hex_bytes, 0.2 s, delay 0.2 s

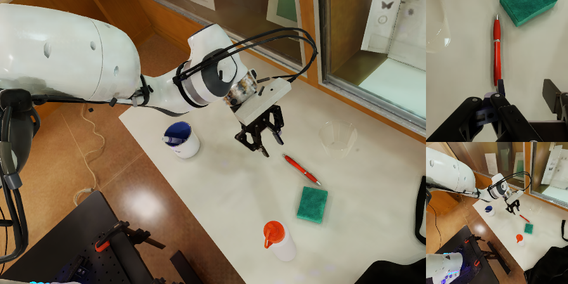R -60 642 406, 25 89 -38, -81 -2 -59, 48. Camera 730, -28 78 56, 94 34 0

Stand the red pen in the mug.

7F87F282B8167F780573F
